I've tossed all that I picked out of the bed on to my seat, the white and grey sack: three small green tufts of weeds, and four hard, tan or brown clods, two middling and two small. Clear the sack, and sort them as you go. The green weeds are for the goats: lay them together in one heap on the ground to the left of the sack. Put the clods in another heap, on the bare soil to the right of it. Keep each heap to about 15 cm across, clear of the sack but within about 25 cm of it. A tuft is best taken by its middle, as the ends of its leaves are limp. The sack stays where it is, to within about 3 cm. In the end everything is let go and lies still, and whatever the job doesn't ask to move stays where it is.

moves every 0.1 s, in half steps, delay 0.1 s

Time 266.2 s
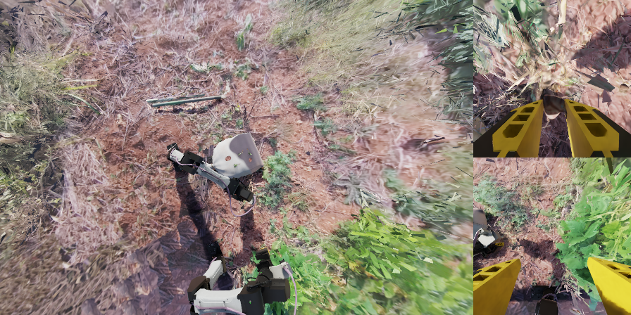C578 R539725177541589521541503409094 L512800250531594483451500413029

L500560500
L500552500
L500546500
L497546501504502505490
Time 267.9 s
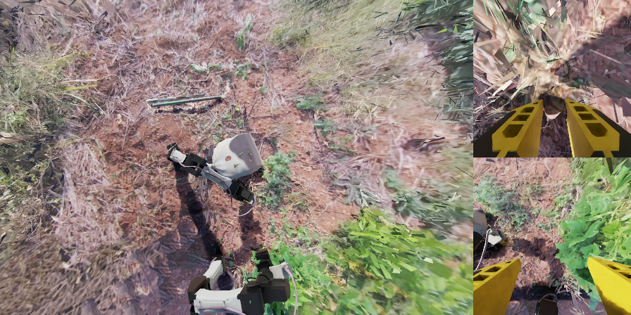C578 R539725177541589521541503409094 L512808250528595484451500413037

L500492500
L503484499
L503484499
L501454503502490501500
L500424504502480505500
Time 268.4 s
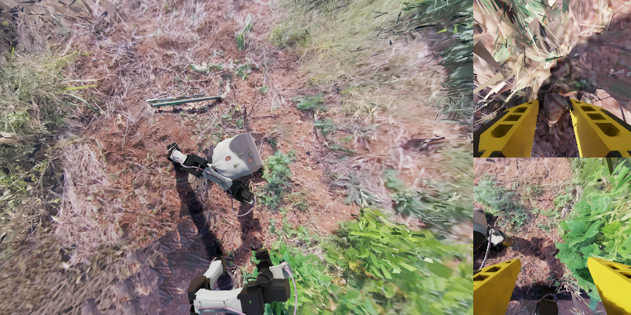C578 R539725177541589521541503409094 L512809250527595485452500413044

L497378510506466510500
L490348515508456515500
L476334533510448519500
L462342552512442524500
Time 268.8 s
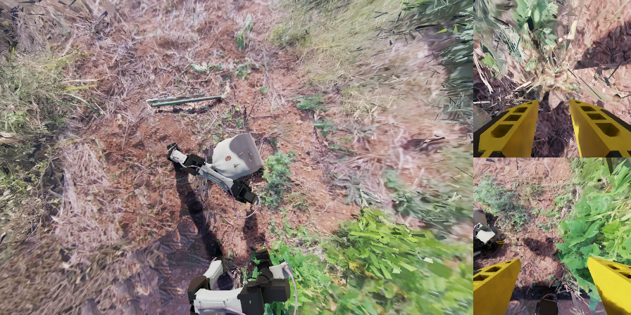C578 R539725177541589521541503409094 L516791249529595488464499407044

L439382595516440533500
L429418628518438539500
L420480662522438548500
L424506686524436549500
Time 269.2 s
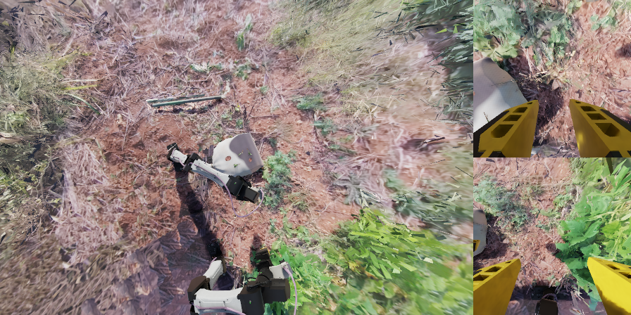C578 R539725177541589521541503409094 L513767259523597497492499400044

L429510684521438542500
L430500673517440536500
L440488640514450525500
L451488612513460518500
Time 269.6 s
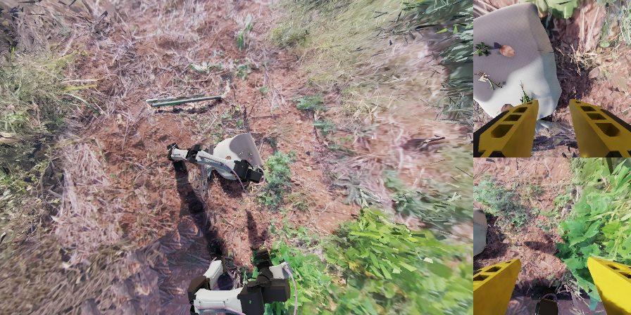C578 R539725177541589521541503409094 L507773284503600509518508402044

L460488567510474512500
L465488536507486508500
L472482515504494505500
L475478509503496504500
